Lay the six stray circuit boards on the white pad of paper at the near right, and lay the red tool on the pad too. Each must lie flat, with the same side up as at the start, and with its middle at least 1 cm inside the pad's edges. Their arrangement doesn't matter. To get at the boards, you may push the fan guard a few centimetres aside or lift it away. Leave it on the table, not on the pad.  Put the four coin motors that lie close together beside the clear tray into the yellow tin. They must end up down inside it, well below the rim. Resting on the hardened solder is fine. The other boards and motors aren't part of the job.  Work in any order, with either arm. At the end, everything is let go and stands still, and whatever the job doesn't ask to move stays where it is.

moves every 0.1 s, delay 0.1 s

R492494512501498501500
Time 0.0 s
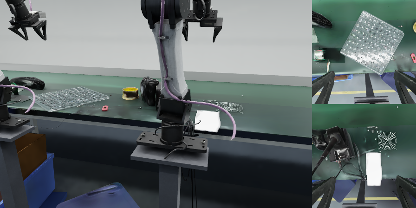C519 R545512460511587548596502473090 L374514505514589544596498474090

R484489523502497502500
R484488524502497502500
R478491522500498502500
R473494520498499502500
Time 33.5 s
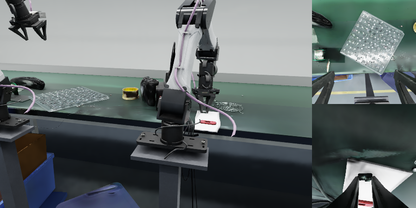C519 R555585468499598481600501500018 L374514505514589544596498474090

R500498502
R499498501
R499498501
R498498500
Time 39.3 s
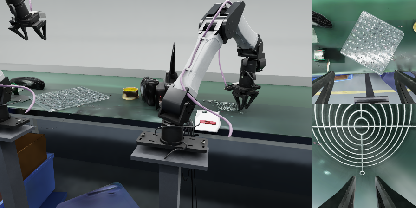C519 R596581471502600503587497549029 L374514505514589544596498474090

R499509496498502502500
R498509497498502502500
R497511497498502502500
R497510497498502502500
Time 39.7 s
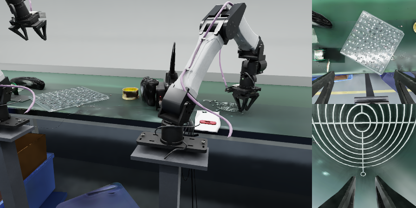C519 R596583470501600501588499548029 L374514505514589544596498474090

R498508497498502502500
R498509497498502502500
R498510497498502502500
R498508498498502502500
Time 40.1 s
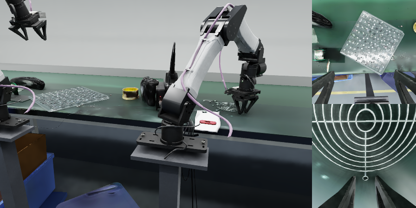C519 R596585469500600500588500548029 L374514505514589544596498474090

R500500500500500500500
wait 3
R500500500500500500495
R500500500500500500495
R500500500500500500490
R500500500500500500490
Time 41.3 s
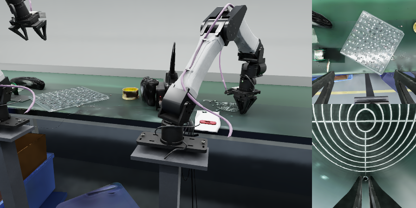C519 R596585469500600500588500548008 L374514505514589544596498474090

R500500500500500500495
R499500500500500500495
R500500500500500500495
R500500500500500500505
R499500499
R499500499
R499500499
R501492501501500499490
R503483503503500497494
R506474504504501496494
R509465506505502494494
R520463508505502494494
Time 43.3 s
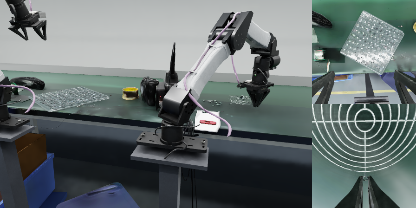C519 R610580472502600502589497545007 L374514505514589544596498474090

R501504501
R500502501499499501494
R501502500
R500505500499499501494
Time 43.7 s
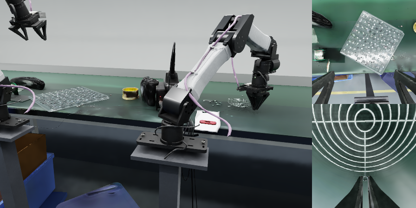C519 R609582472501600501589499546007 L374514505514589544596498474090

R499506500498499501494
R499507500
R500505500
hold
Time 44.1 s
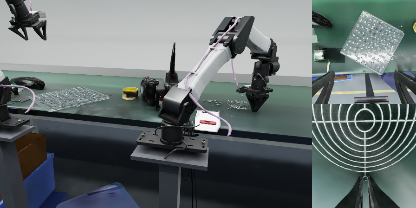C519 R609584472499600500589500546007 L374514505514589544596498474090

hold
hold
R501500501499499500514
R501500501499499500512
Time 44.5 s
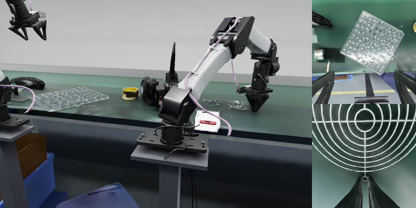C519 R609585472499600500589501546008 L374514505514589544596498474090

R502499500499500500510
R501497500
R501497499
hold
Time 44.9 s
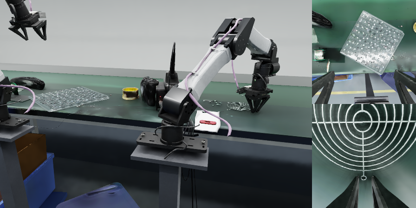C519 R609585472499600500589501546019 L374514505514589544596498474090

R501491500501500499500
R503483502503500497500
R501473504503505497500
R500462506503509497500
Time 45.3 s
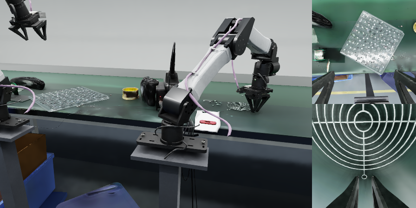C519 R609584472499600499589501546019 L374514505514589544596498474090

R493456512503516497500
R485457517503522497500
R473465521503526498500
R468471525503528499500
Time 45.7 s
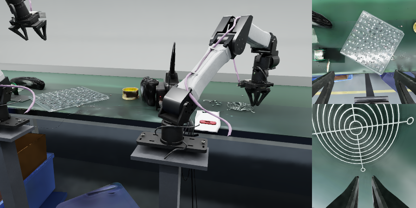C519 R607577475500600500595500531019 L374514505514589544596498474090

R468475526503530498506
R469481524503531499506
R469485523503532499507
R469486523503532499500
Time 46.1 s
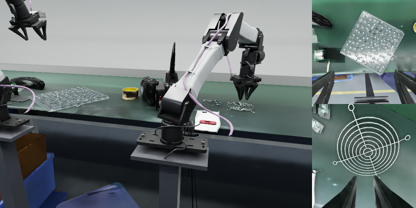C519 R598574482500600500600500510025 L374514505514589544596498474090

R470485524504532498507
R471484525504532498505
R471485526505532498506
R473487527505532497500
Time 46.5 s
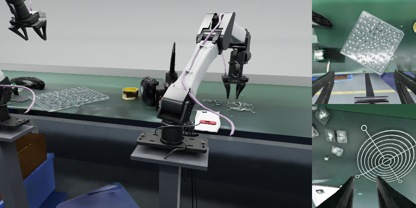C519 R588575489499600498598501482033 L374514505514589544596498474090

R482487520505524497500
R485492518505523497500
R488496516505521498500
R489500515505520498500
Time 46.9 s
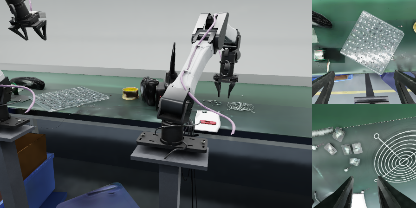C519 R581576494499600498591500458035 L374514505514589544596498474090

R490498514505515498500
R493501512505511498500
R496501510505508498500
R498502509505507498500
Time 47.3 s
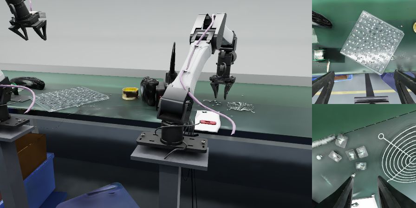C519 R579578496499600499586500449035 L374514505514589544596498474090

R498502509505505498500
R498501510505504498500
R497502510505504498500
R497501510505504498500
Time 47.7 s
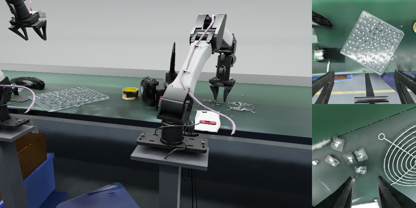C519 R579581496500600499584500445035 L374514505514589544596498474090

R497500509504503498500
R497497509504502498500
R498495508504501498500
R498495507504501498500
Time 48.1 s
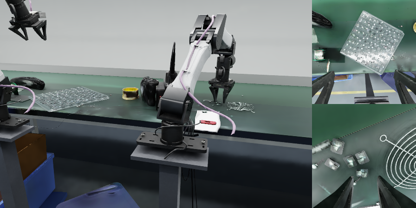C519 R579582496500600500583500444035 L374514505514589544596498474090

R498495507504501499500
R498495506503501499500
R498493507504501499500
R499493505503501499500
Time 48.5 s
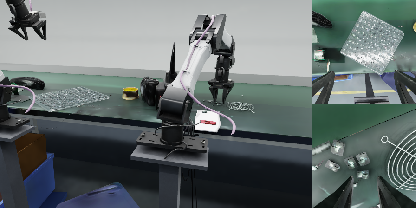C519 R578583497500600500583500444035 L374514505514589544596498474090

R500493503
R501492503
R501493502
R500497501
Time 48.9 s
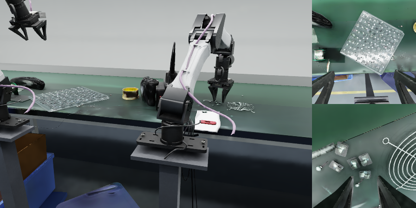C519 R578581498501600502582500443035 L374514505514589544596498474090

R500499500
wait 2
R500503498499497500500
R499505497499495500500
R498508496498494500500
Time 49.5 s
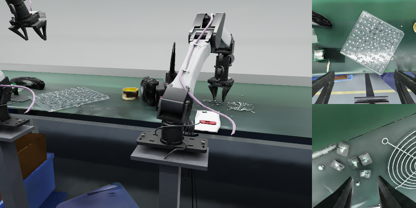C519 R578581498501600503582500443035 L374514505514589544596498474090

R498510495498494501500
R498510496498495501500
R499509497498497501500
R499511497497497501500
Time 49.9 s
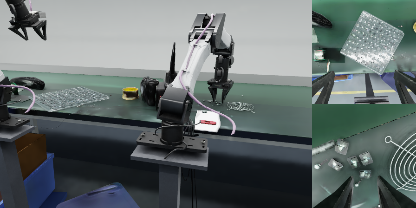C519 R578582497501600502584500446035 L374514505514589544596498474090

R498514496497498501500
R498515496497498501500
R498518495496498502500
R497519495495498502500
R497520495495498502500
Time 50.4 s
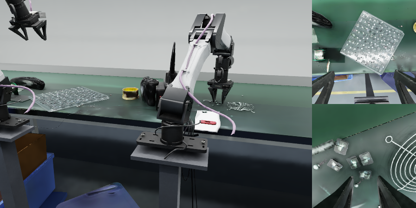C519 R578583497501600501584500446035 L374514505514589544596498474090

R497523494495498503500
R496526493494498503500
R496527493494498504500
R496529492493498504500
R496529492493498504500
R497527492494498503500
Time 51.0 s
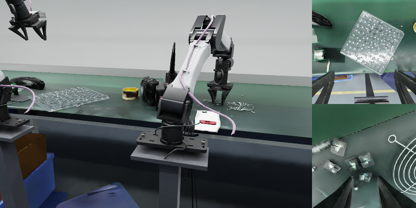C519 R577585496500600500584500446035 L374514505514589544596498474090

R496526492494498503500
R496529491493498504500
R500500500500500500500
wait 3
R500504499
R499506498499500501500
R499506498
R499506498
R499506498
R499506498
R499506498498500501495
R499506498498500501495
R499506498498500501490
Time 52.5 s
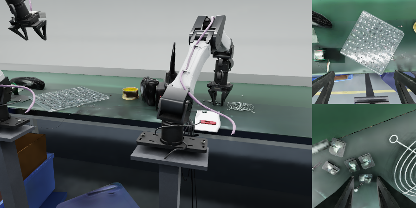C519 R577585497499600500584500446031 L374514505514589544596498474090

R499506498498500501490
R499506498498500501490
R499506498499500501490
R499505498499500501490
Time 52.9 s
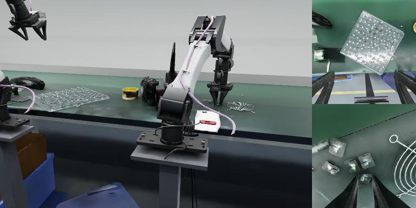C519 R577586496499600499584500446018 L374514505514589544596498474090

R499505498499500501491
R499505498499500501495
R499505499499500501495
R499505499499500501495
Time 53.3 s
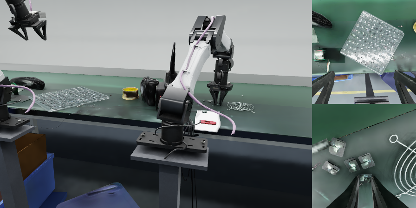C519 R577586496499600499584500446018 L374514505514589544596498474090

R499505498499500501505
R499505498
R499505499
R499505499
R499505499
R499505499
R499505499
R501495501501500499490
R502485503503500498490
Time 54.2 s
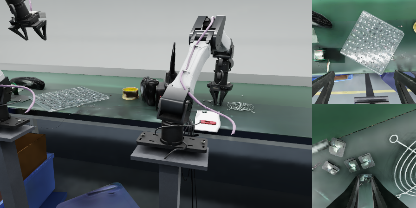C519 R577585496499600499584500446018 L374514505514589544596498474090

R500473498503502498490
R497462493503505498490
R491459479503508498490
R487458468504511497490
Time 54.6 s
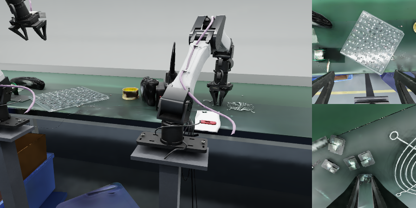C519 R575584494498600497583500444018 L374514505514589544596498474090

R486459465505513496490
R490466469507514494490
R492475471507515494490
R492481469507515494490
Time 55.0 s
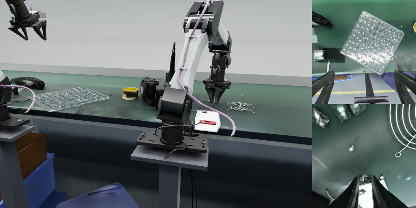C519 R568579481497600495577500436018 L374514505514589544596498474090

R495488473507515494490
R499491479508513493490
R502493487508512493490
R503494491508510493490
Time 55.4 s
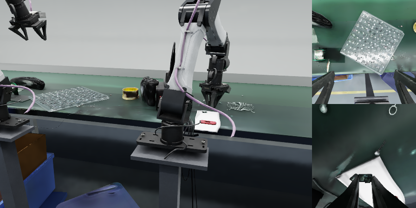C519 R562581470496600495569499427018 L374514505514589544596498474090

R506490497507508493490
R508491501507506493490
R510491504507504494490
R510493503506504494490
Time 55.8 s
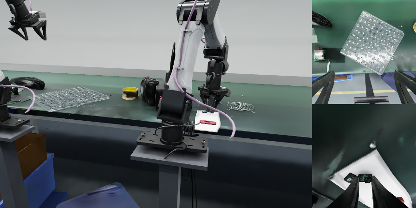C519 R561583467497600496564499423018 L374514505514589544596498474090

R509493503506503494490
R509494503506503494490
R508495502505503495490
R507497501504503495490
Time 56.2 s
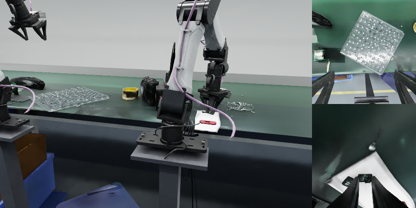C519 R561585467498600498563499422018 L374514505514589544596498474090

R507497501504503496490
R507497501503502496490
R507497501503502496490
R507497501503502496490
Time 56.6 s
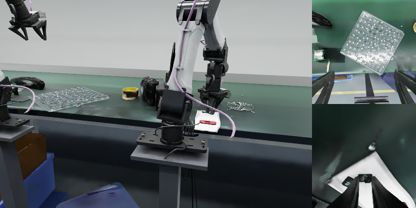C519 R561585467498600498563500422018 L374514505514589544596498474090

R507497501503502496490
R507497501503502496490
R507497501503502496490
R507497501503502496490
R508495501504502496490
R508493502504502495490
R508493502504502495490
R508493502504502495490
R508493502504502495514
R508493502504502495511
R508493502504502495508
R510493499502502494500
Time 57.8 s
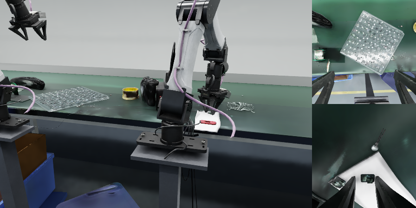C519 R561585467498600500562502422029 L374514505514589544596498474090

R510493499502502494500
R510493499502502494500
R510486501504502493500
R511480503505501493500
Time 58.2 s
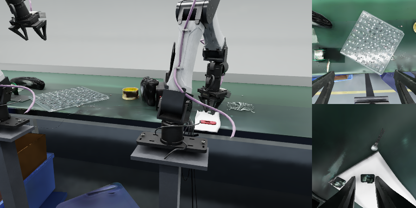C519 R561585467499600501562502421029 L374514505514589544596498474090

R510468505505503494500
R505458509504504497500
R505458521504507498500
R506461534503510499500
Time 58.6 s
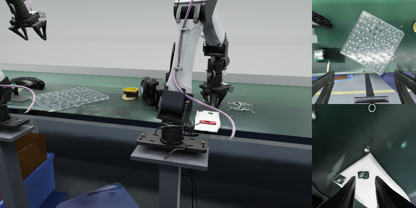C519 R564578469505600504559501419029 L374514505514589544596498474090

R505469535502511500500
R500484538500511502500
R498495536499511504500
R499499536499512504500
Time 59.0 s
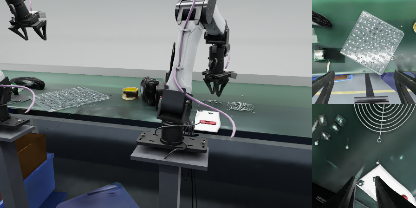C519 R569569483509599509549504413029 L374514505514589544596498474090

R501498539500512503506
R501497542501512502506
R500497542501511502500
R499503536499511502500
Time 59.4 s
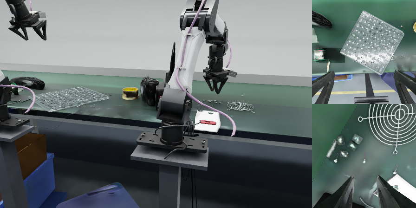C519 R572569497509599511538507408034 L374514505514589544596498474090

R498508529498510503500
R497511521496509503500
R496511516496507503500
R495507511497505503500
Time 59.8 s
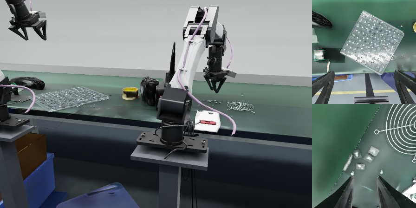C519 R574572506509599510528507404034 L374514505514589544596498474090

R493507507497503502500
R493507504497501502500
R493509503
R493510504
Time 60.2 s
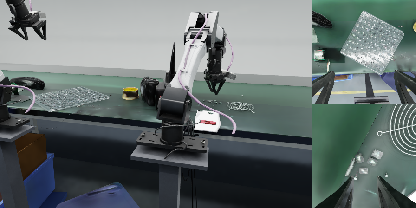C519 R575575507508599508525505403034 L374514505514589544596498474090

R493510504499500501500
R493511505
R493511504
R493510503
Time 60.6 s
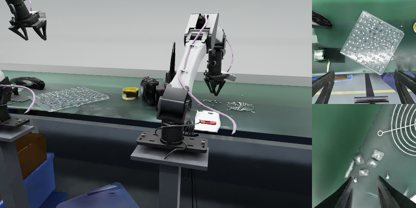C519 R575576507508599508523505403034 L374514505514589544596498474090

R493509502498499502500
R493508502498498502500
R493507502498498502500
R494504503
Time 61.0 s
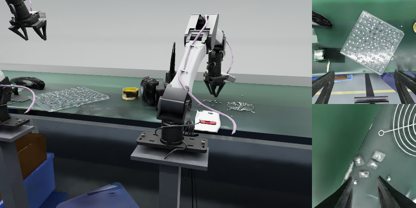C519 R574578507508600506524504403034 L374514505514589544596498474090

R496499504
R498496503
R499496501
R499498499
